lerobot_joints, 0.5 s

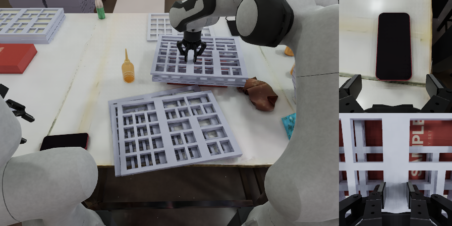R joints 9 43 8 -82 -7 124 -20, 703 -96 117, 1 -2 -100, -10 -99 2, 27. L joints 15 5 32 -144 -30 123 109, 304 500 106, 5 -50 -87, -100 -9 0, 85. Camera -161 28 714, 66 -2 -75, -2 -100 1
{"right_j1.pos": 9.1, "right_j2.pos": 42.6, "right_j3.pos": 7.5, "right_j4.pos": -81.7, "right_j5.pos": -7.3, "right_j6.pos": 124.2, "right_j7.pos": -20.2, "right_grip.pos": 31, "left_j1.pos": 15.0, "left_j2.pos": 5.0, "left_j3.pos": 31.6, "left_j4.pos": -144.0, "left_j5.pos": -29.7, "left_j6.pos": 123.3, "left_j7.pos": 109.0, "left_grip.pos": 100}

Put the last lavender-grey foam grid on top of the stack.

{"right_j1.pos": 9.0, "right_j2.pos": 46.7, "right_j3.pos": 7.3, "right_j4.pos": -76.5, "right_j5.pos": -7.4, "right_j6.pos": 123.0, "right_j7.pos": -21.1, "right_grip.pos": 10, "left_j1.pos": 15.0, "left_j2.pos": 5.0, "left_j3.pos": 31.6, "left_j4.pos": -144.0, "left_j5.pos": -29.7, "left_j6.pos": 123.3, "left_j7.pos": 109.0, "left_grip.pos": 100}
